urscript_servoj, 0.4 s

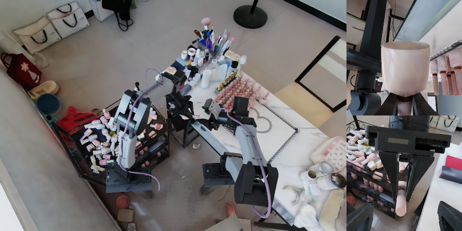R joints -10 54 29 -28 -57 -53, 230 -126 274, 46 77 -44, 87 -48 6, 64. L joints -35 116 89 -62 43 -95, 251 -84 223, -38 -56 -74, 86 -52 -4, 14. Camera -176 21 1067, 46 -2 -89, -6 -100 -1
servoj([-0.1731, 0.9454, 0.4999, -0.4960, -0.9953, -0.9256]) # right
rq_move(73) # right
servoj([-0.6070, 2.0328, 1.5509, -1.0738, 0.7436, -1.6586]) # left
rq_move(216) # left

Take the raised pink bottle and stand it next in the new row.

servoj([-0.1256, 0.9473, 0.4451, -0.3616, -0.9927, -0.8391]) # right
servoj([-0.6167, 2.0137, 1.5690, -1.0808, 0.7874, -1.6630]) # left
rq_move(255) # left
